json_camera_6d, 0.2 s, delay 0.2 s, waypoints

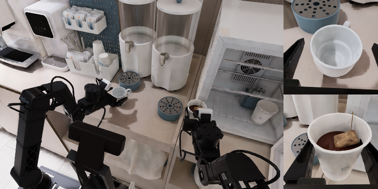R 207 63 698, 8 -67 74, 100 5 -6, 62. L -117 -6 898, 60 -34 73, 78 45 -43, 99. Camera 722, -1 -69 -73
{"right": {"position": [0.207, 0.063, 0.698], "rotation": [0.000, -0.740, -0.673, 0.997, 0.055, -0.060], "gripper": 0.062}, "left": {"position": [-0.117, -0.006, 0.898], "rotation": [0.187, -0.825, -0.533, 0.781, 0.454, -0.429], "gripper": 0.099}}

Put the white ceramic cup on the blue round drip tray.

{"right": {"position": [0.272, 0.076, 0.699], "rotation": [0.004, -0.740, -0.673, 0.988, 0.106, -0.110], "gripper": 0.059}, "left": {"position": [-0.112, 0.000, 0.919], "rotation": [0.187, -0.827, -0.531, 0.784, 0.451, -0.426], "gripper": 0.089}}
